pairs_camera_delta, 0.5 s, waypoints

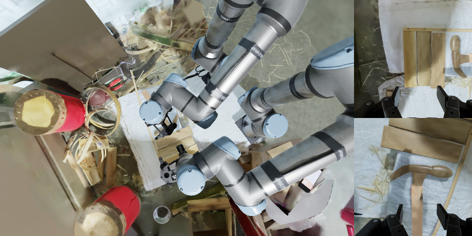R -84 -7 825, 0 4 100, -81 58 -2, 62. L 36 178 731, 0 4 100, -39 -92 4, 67. Camera 1024, 0 -4 -100

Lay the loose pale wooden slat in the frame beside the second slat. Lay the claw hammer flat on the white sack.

R: position x=+1 y=-1 z=-29 grip=-1 | L: position x=+0 y=+0 z=+0 rotation rx=-0.1 ry=+0.0 rz=+0.0 grip=+1
